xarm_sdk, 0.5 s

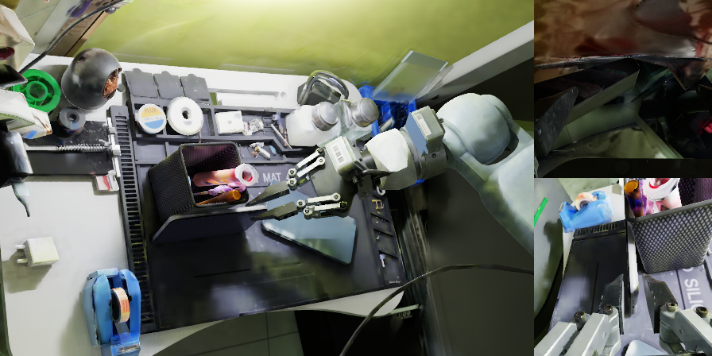R 293 -214 61, -19 78 -59, 97 8 -21, 19. L 420 570 173, 50 -28 -82, -48 -88 1, 101. Camera 149 209 697, 23 -56 -80, -15 -83 54
right.set_servo_cartesian([293.2, -214.2, 60.8, -160.3, -50.9, 79.1])
right.set_gripper_position(158)
left.set_servo_cartesian([420.2, 570.4, 172.6, 179.1, -35.1, -28.1])
left.set_gripper_position(850)

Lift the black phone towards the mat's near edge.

right.set_servo_cartesian([296.9, -231.0, 73.0, -160.0, -51.2, 78.9])
right.set_gripper_position(170)
